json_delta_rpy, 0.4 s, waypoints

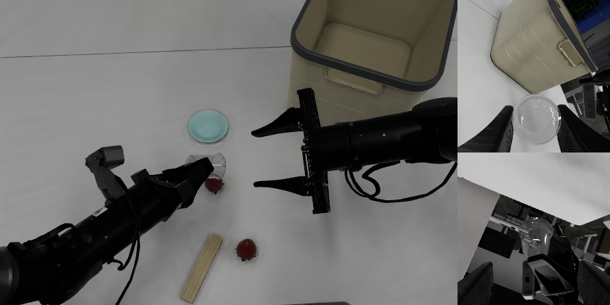R 293 -54 204, 11 90 -42, -93 -5 -36, 64. L 292 41 182, 67 -70 -23, -29 -54 79, 35. Camera 12 6 689, 52 -2 -86, -4 -100 0

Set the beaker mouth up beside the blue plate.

{"right": {"position": {"x": 0.0, "y": 0.0, "z": 0.3}, "rotation": {"roll": 0.0, "pitch": -0.1, "yaw": 0.0}, "grip": 0.65}, "left": {"position": {"x": -0.6, "y": -17.1, "z": 10.5}, "rotation": {"roll": -5.3, "pitch": -0.2, "yaw": -2.0}, "grip": 0.30}}
